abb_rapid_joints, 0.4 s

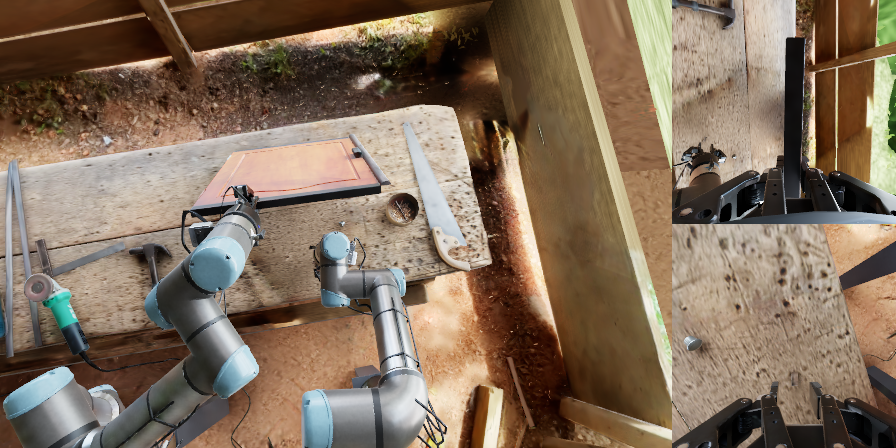R joints 82 -83 127 -137 -80 -76, 466 -245 63, 7 16 -98, -93 37 -1, 39. L joints 26 -72 48 -88 -63 36, 526 -128 555, 56 -11 -82, 83 -3 56, 20. Camera 227 -255 1457, 24 -4 -97, -18 -98 0
T_ROB_R: MoveAbsJ [82.1,-83.1,127.2,-136.7,-80.1,-76.0], vmax, fine, tool0;
T_ROB_R: g_MoveTo 39.3;
T_ROB_L: MoveAbsJ [26.5,-72.0,47.5,-88.4,-63.2,35.9], vmax, fine, tool0;
T_ROB_L: g_MoveTo 20.0;

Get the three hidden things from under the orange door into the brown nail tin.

T_ROB_R: MoveAbsJ [82.5,-83.2,127.2,-136.2,-80.5,-76.1], vmax, fine, tool0;
T_ROB_R: g_MoveTo 39.6;
T_ROB_L: g_MoveTo 0.4;
